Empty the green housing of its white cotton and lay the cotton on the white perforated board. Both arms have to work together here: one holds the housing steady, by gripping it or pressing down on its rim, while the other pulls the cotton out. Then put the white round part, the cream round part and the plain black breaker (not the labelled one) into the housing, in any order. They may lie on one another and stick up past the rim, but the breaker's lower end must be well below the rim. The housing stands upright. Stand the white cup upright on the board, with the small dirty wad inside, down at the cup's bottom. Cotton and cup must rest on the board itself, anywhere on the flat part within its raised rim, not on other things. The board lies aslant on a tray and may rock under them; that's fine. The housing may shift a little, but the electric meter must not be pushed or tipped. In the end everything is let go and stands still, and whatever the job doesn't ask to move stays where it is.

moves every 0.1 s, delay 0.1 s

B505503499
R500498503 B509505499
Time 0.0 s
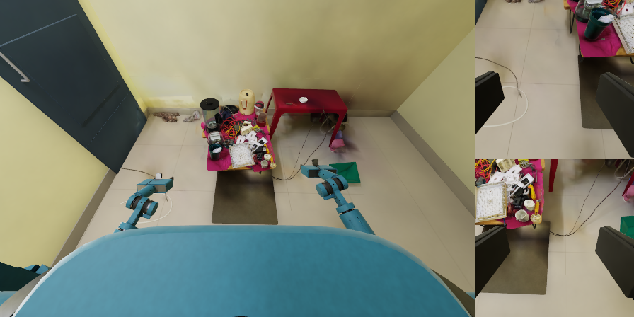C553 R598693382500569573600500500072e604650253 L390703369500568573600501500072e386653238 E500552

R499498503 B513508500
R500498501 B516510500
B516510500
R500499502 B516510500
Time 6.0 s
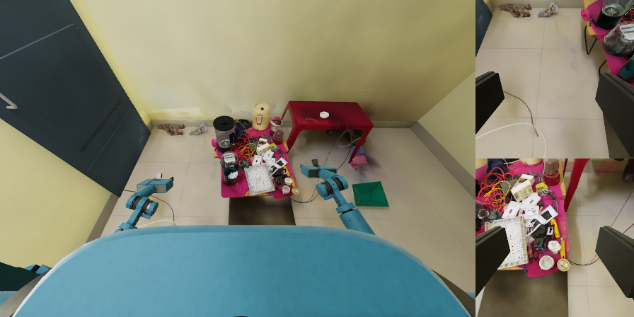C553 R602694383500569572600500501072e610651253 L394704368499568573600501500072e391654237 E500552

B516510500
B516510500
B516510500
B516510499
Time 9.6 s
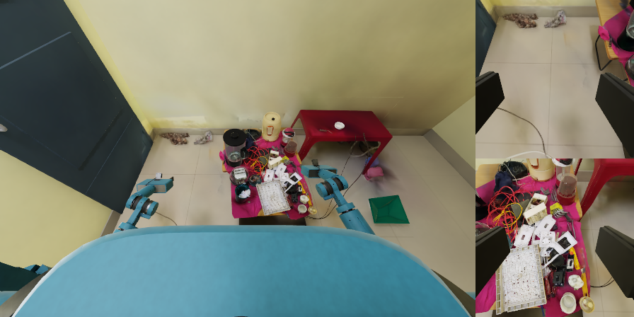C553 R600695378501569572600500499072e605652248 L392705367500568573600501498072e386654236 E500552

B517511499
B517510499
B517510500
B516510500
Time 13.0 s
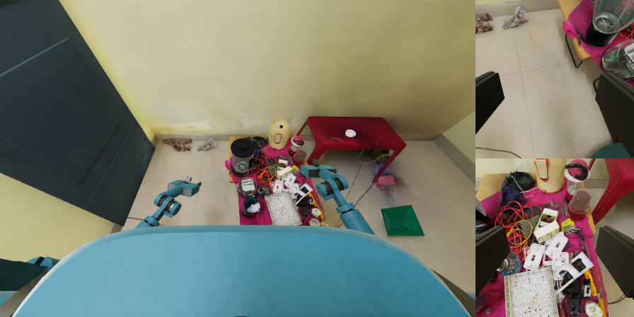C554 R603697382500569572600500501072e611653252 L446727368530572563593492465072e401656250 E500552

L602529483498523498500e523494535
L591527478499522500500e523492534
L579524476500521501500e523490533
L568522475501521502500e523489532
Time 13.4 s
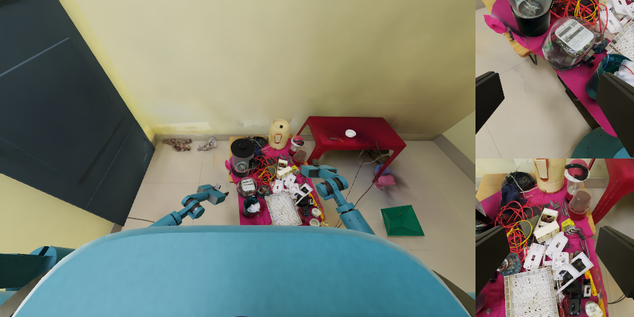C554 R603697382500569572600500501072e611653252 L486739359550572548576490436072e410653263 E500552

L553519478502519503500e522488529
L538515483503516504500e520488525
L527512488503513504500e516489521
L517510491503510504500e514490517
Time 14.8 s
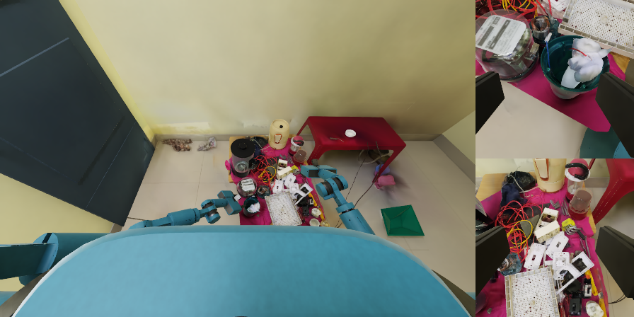C553 R602698382499570571600502500072e610653253 L506749349557575535552501415072e422646278 E500552

R463523497493503511500e491498511
R453528495490505513500e488497515
R447531492489506515500e486497516
R442533489487507516500e484496517
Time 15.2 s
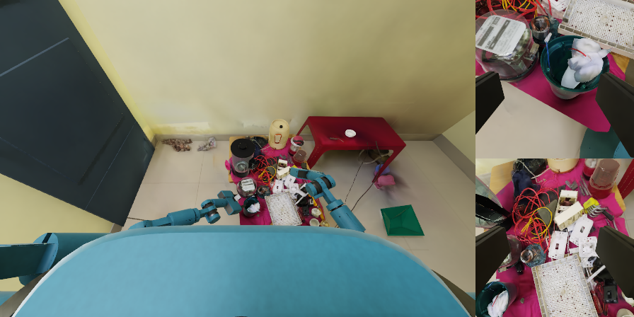C553 R583711379489578562597522490072e606652258 L506749349557575535552501415072e422646278 E500552

R441534484485509515500e483494520
R442534481484510514500e482493521
R445533478482512512500e480492521
R448530475482514510500e479491522
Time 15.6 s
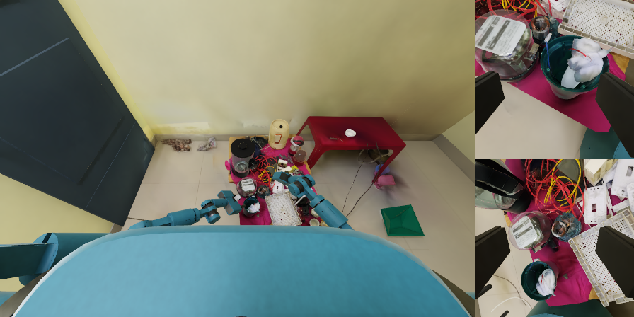C553 R558726370479588543587537466072e599650266 L506749349557575535552501415072e422646278 E500552

R454528474482514508500e479490520
R464526474483515506500e480490520
R471522476484516504500e481489518
R476519477485515501500e480489518
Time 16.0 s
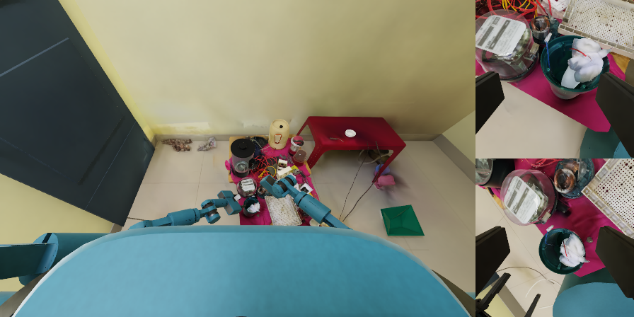C553 R541738359478594524571533437072e590646274 L506749349557575535552501415072e422646278 E500552

R483514480487515500500e482489515
R488511483489515499500e484490513
R493509487491513498500e487491511
R495506490493510498500e489492509
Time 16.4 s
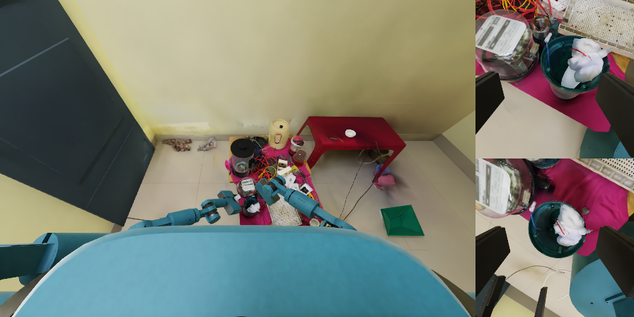C553 R536743351483598512554519418072e584642280 L506749349557575535552501415072e422646278 E500552

R498503494496507499500e493495505
R499502497498504499500e496498502
Re498498502
hold
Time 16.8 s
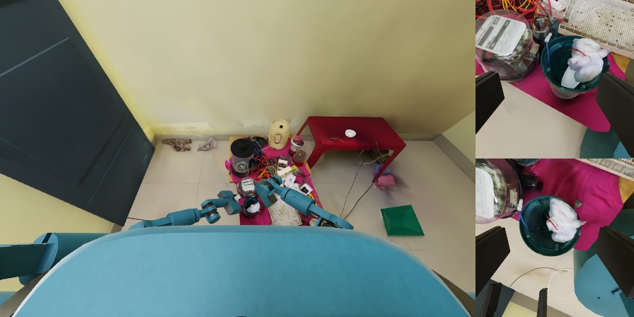C553 R535745349486599508548514414072e581640282 L506749349557575535552501415072e422646278 E500552

hold
hold
hold
R498504500499508500484 L500501501499500500460
R495507500498515499484 L501503501499500500460
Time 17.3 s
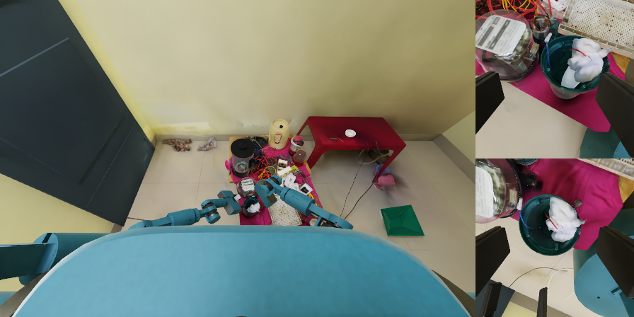C553 R535746349486599508543513411063e579639283 L507749349557575535552500415060e423645279 E500552

R493508500497516498493 L501503501501500500460
R493508501497517499500 L502504501500500500460
R493507501498517499500 L502504501499500500471
R494507500498516498500 L501504500500500500486
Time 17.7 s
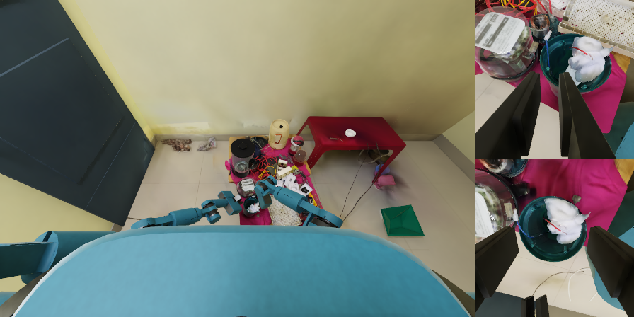C553 R533749349491599508519509402057e570635285 L507751350557575535552500415000e424646280 E500552

R492507500497516498500 L501503502
R493508501498516499500 L501504502
R496506502499509499500e495505504 L500506500e497514494
R497506500499508499500 L501504500
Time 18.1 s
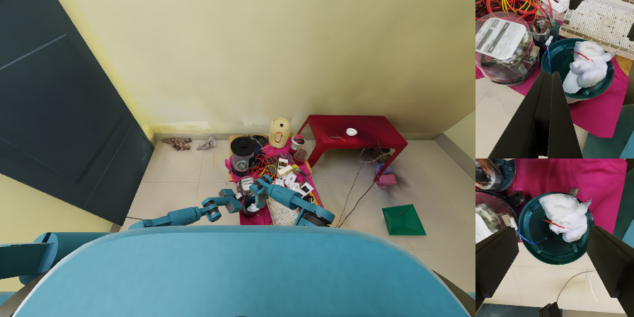C553 R527750352494600506496505400057e559633291 L504749355557574535551501414000e417649283 E500552

R498506502499511499500 L501503500
R497507501498509499500 L501504500
R497506501499509499500 L501504500
R496506501499509500500 L501505500e497514498
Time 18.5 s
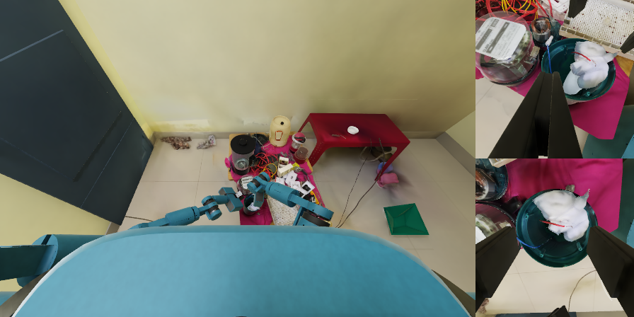C553 R526744347497600505481504402057e559629286 L505741349558574535551501414000e415648274 E500552

R497505500498508499500 L501503500
R497506501499508499500 L502503500
R498505501499507499500 L501504500
R498504501499506500500 L501503500
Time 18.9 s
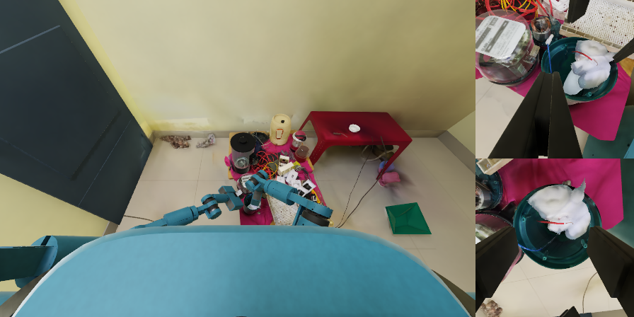C554 R524741347498600503470502405057e558627288 L504737349557574536553501415000e413648272 E500552

R498504501500505500500 L501503500e501505499
R499503500499505499500e494496503 L502502499e502502500
R499503500499505499500 L502502499
R500503503500504499500 L502503499e501504500
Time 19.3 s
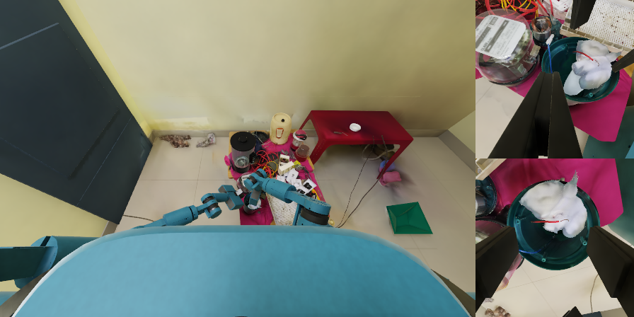C553 R527741354499600502462501407057e561626296 L509736357557574536553501415000e417649279 E500552

hold
R500502502500503499500 L501502499
R499502501500504500500 L501502499
R499503500500503500500 L501503500
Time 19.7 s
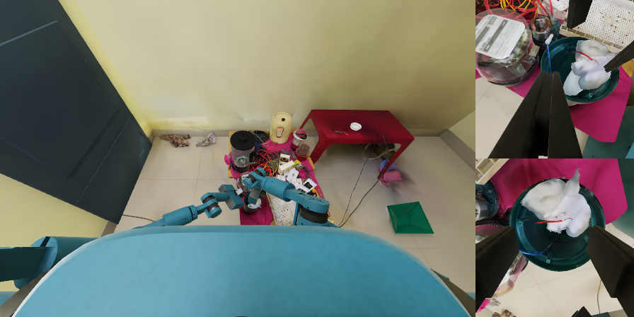C553 R525740350499600501456501410057e557625293 L507735353557574535551501414000e413650277 E500552

R499502500499504499500
R498502500499504499500
R498504501500503500500 L502501500
R499503500499504500500
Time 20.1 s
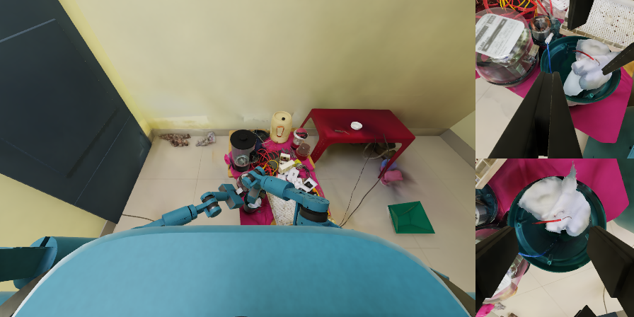C553 R526732345500600501452501412057e559618289 L509728348557574535552501414000e415644271 E500552

R499502501499504499500
R499503501500503500500e501500505 L501500500e501504498
Re502498504
R501500502
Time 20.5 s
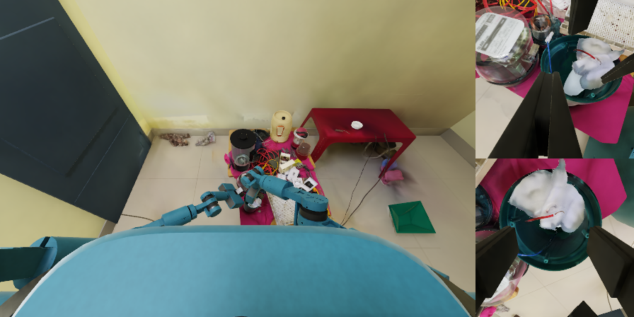C553 R525731344500600500448500415057e559617289 L509726348557574535552501414000e415643271 E500552

hold
hold
hold
hold
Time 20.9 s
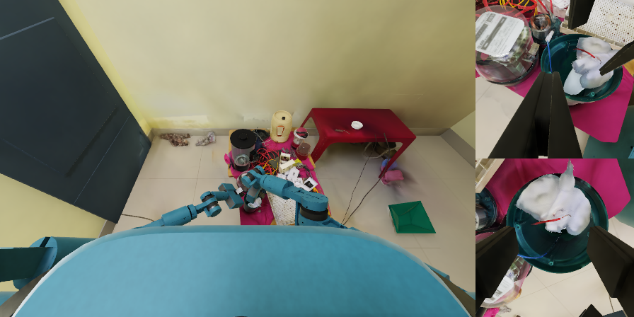C553 R526731345500600500447500415057e559616289 L509726348557574535552501414000e415643270 E500552

hold
hold
hold
R499501501504500506500
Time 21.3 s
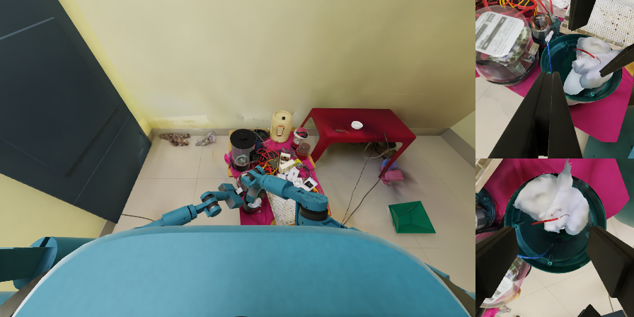C553 R526731345500600500447500415057e566619290 L509726348557574535552501414000e415643270 E500552

R497502501508500513500
R500501500510499517500e588528500
R505503499509500515500
R506504500508501513500
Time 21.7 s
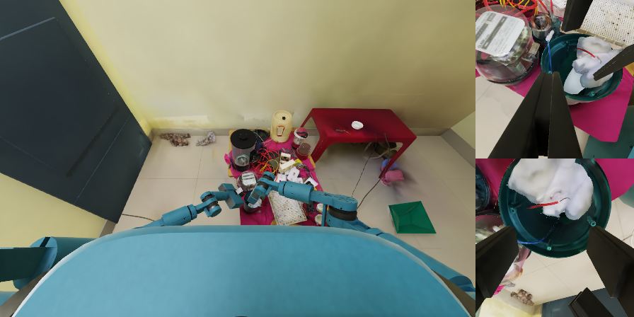C553 R524731346479597514448501415057e590627290 L509726348557574535552501414000e415643270 E500552

R501503499508500514500
R502504499506500511500 L500503500
R502504498504500508500 L501504500
R501502499504500506500 L500504500
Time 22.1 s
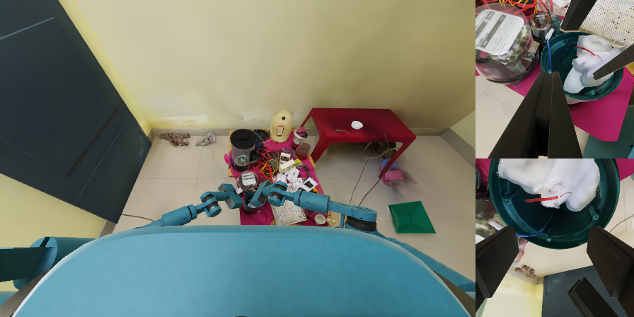C553 R523731346462590523448500415057e603632284 L509727348557574535552501414000e415643270 E500552

R501502499503500505500 L500504500
R500502498502500504500 L500504500
R500503499 L500503500
R501504499
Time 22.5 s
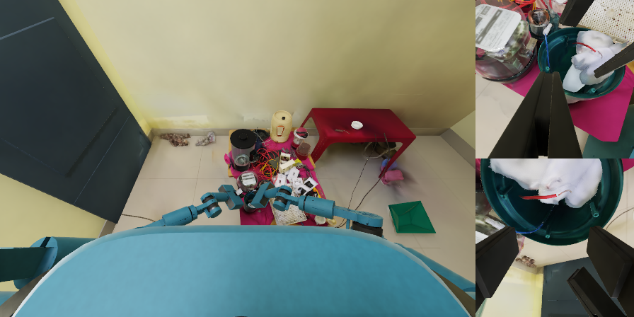C553 R523732346457587526448500415057e607634281 L509729347557574535552500414000e416643270 E500552

R500503500 L500502500
R500503500 L500502500
R501503500 L500502500
R500503499
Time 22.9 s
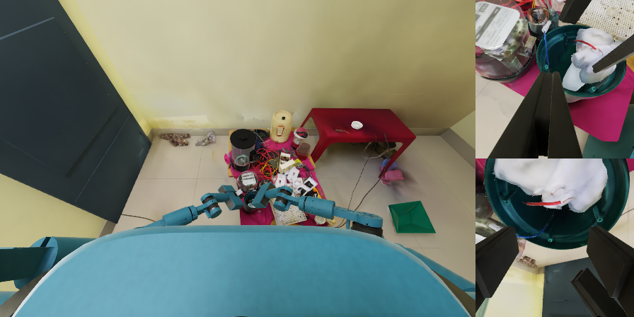C553 R524733346458587526448500415057e606634280 L509729347557575535552500414000e416643270 E500552

R499503499 L500502500
R500503499 L500502500
R500503500 L500502500
R500503500
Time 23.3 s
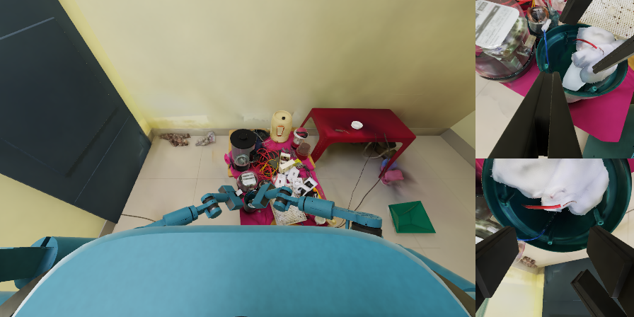C553 R524734346458587526448500415057e606634280 L509730347557575535552500414000e417643271 E500552

R500503499 L500502500
R500503499
R500502500 L500501499
hold
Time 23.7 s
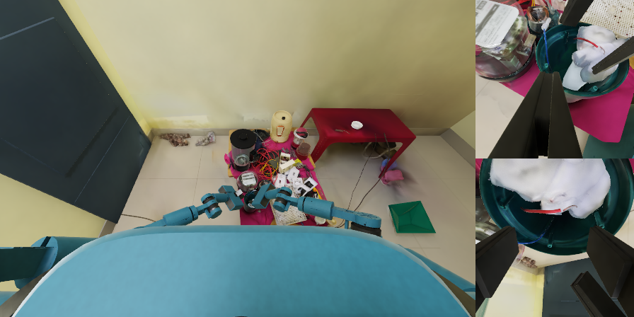C553 R524735346458587526448500415057e605634280 L509730347557575535552500414000e417643271 E500552

hold
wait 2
R499505500 L504502504
R499508500 L508504508
R498507500 L509503508
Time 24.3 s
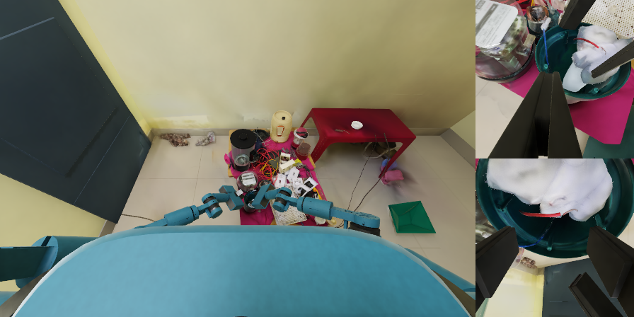C553 R524737346458587526448500415057e604634280 L510731348557575535552500414000e419642272 E500552

R499508500 L508503507
R500508499 L507503506
R500507500 L507503506
R499505500 L505503504
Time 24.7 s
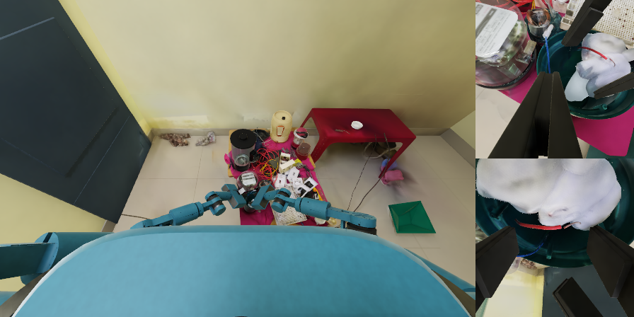C553 R524740346458587526448500415057e601634280 L513733351557575535552500414000e424639276 E500552

R499505500 L502503502
R500507500 L501504501
R500507500 L501504501
R499505500 L501504501
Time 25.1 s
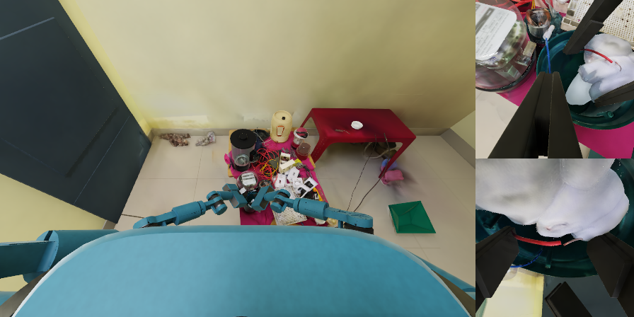C553 R524742346458587526448500415057e599634280 L514734352557574535552500414000e426637278 E500552

R500504500 L500503500
R500505500
R500505499 L500502499
R500504500
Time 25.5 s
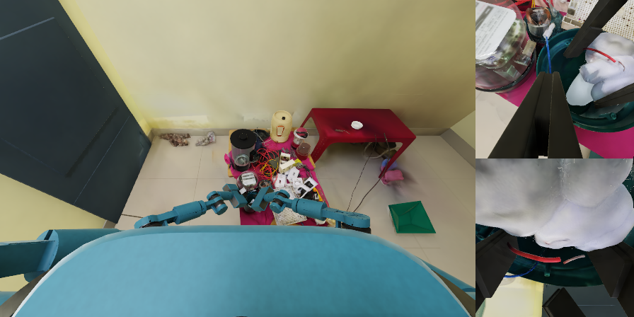C553 R524744346458587526448500415057e597634280 L514735352557574535552500414000e427637278 E500552

R499504500 L500501500
R499503500 L499501500
R500502500
R501501499500500500493 L500501500
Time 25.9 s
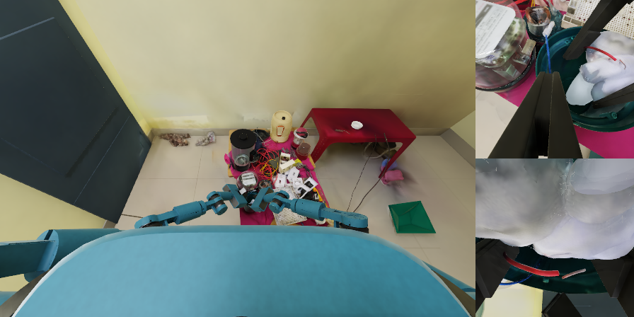C553 R524746346458587526448500415057e596634280 L514735352557575535552500414000e428637278 E500552

R502500499500500500493 L500502500
R502500499 L499502500
R502501499 L499502500
R502501499
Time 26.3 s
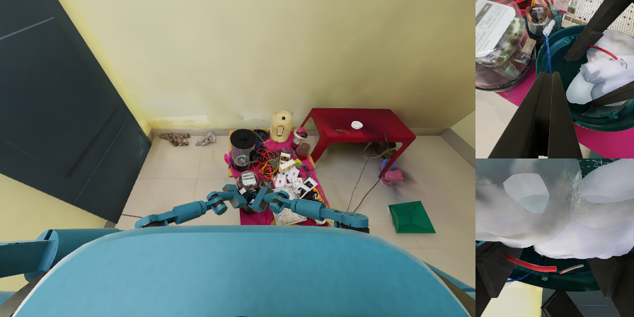C553 R523745346457586526448500415051e596634280 L514736352557574535552500414000e428637279 E500552

R502500499
R502500499 L500502500
R502501498 L500502500
R502501498 L500501500
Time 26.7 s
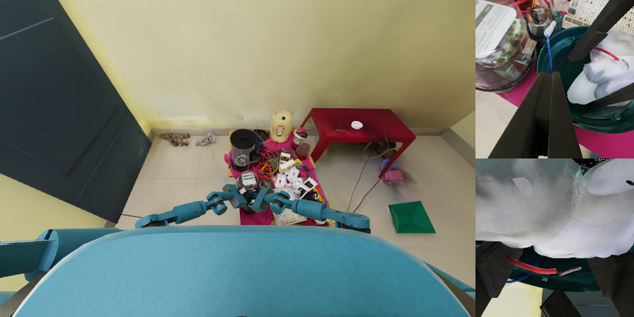C553 R524745345457586526448500414051e597635280 L514736352557574535552500415000e428636279 E500552

R502500499 L499502499
R502500499 L499502500
R501501499 L500502500
R501501499500500500493
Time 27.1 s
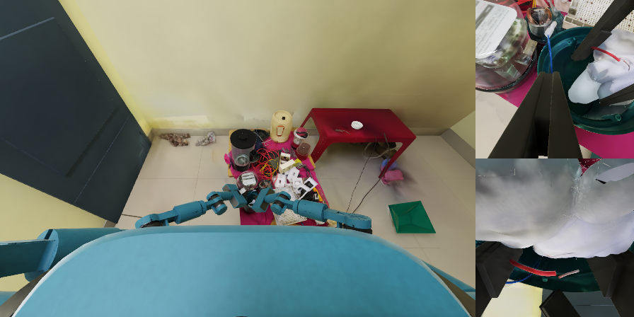C553 R525745345457586526448500415051e598635279 L514736352557574535552501415000e428636279 E500552

R501500500500500500493
R500500500500501500485
R500501500500501500485
R500501499500500500485
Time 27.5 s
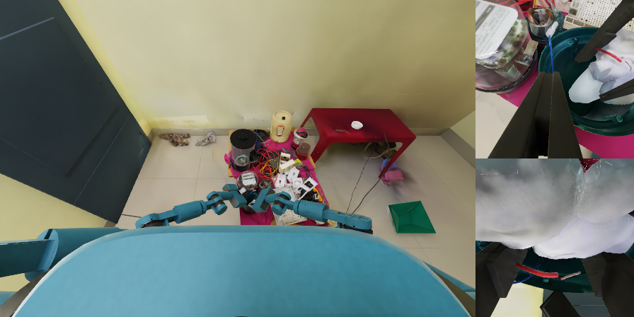C553 R525745345457586527447500415043e599635279 L514736353557574535552501415000e428636279 E500552

R500500500500500500493
R500500500500500500493
R500500500500500500493
hold
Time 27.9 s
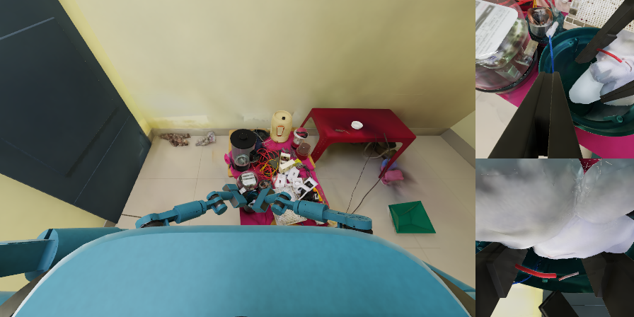C553 R525745345457586527448500415043e599635279 L514736353557574535552501415000e428636279 E500552

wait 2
R500495500
R500489500
R501487501
R501487501
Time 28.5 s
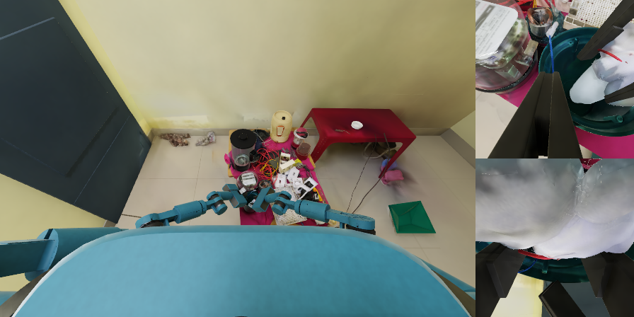C553 R525741345457586526448500415043e602635279 L514736353557574535552501415000e428636279 E500552

R501492500
R501492500
R500488500
R501487501
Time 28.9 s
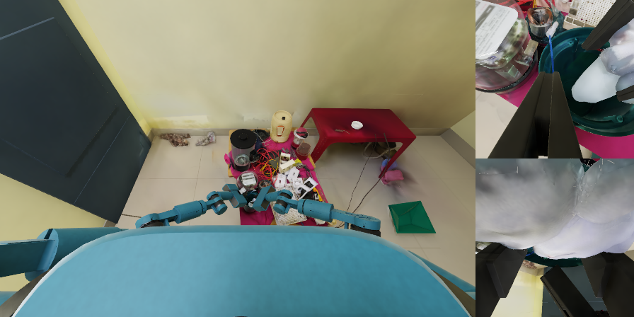C553 R525737344457586526448500415043e606635279 L514736353557574535552501415000e428636279 E500552

R501488501
R501487500
R501487500
R501487501
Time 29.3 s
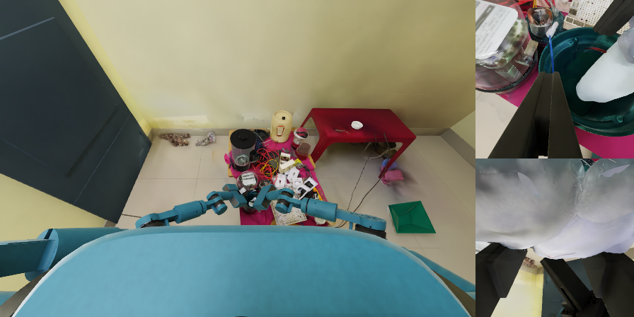C553 R525732344457587526448500415043e610635279 L514736353557574535552501415000e428636279 E500552

R500487501
R500488500
R500487500
R501486501
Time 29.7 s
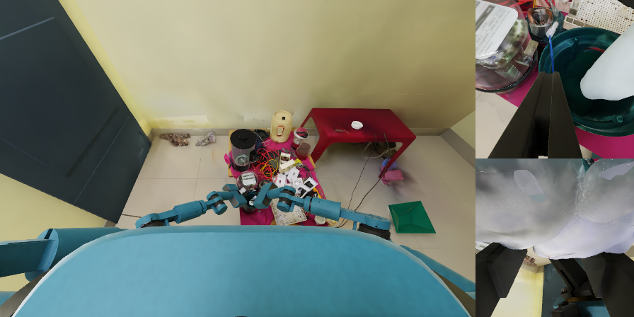C553 R525726344457587526448500415043e613634279 L514736353557574535552501415000e428636279 E500552

R501488501
R501488501
R501487500
R500487500
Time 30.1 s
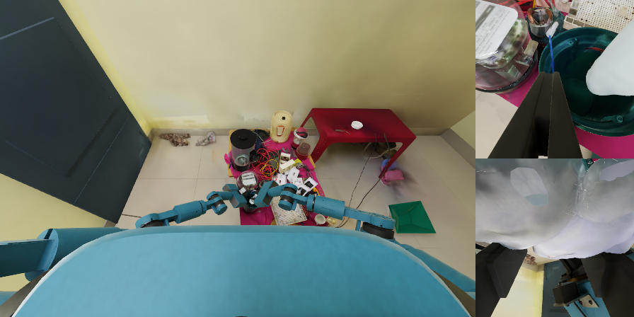C553 R525720344457587526448500415043e615633280 L514736353557574535552501415000e428636279 E500552

R500487501
R501488501e503501498
R501489500e502502497
R500493500
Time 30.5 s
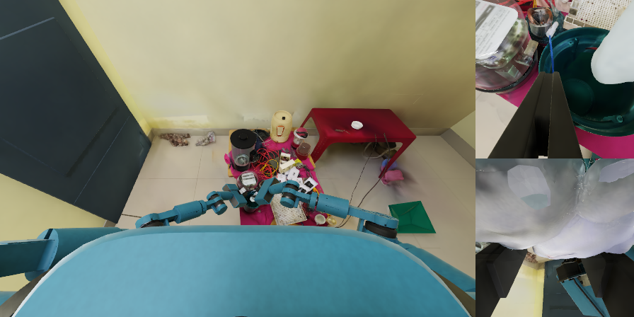C553 R526714345457586526448500415043e617633280 L514736353557574535552501415000e427636280 E500552

R500494500 L499496496500504500500
R500491500 L498492492500509500500
R500489500 L496491492500510500500
R500491500 L496491494500508501500
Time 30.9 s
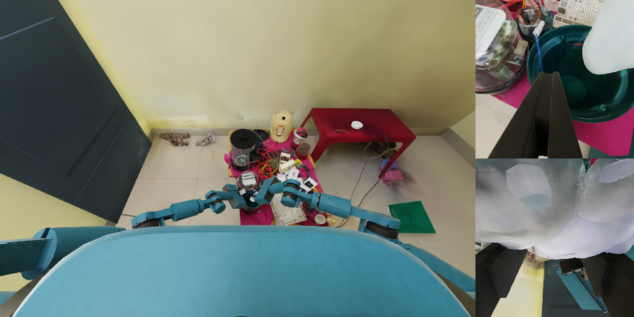C553 R526711344457587526448500415043e618632280 L514733349561574528543499410000e422636282 E500552

R500491501 L496491494501508501500e488502500
R501490501 L498490492501510500500e489503499
R500490501 L498490491500509499500
R500491500 L497491493499508499500
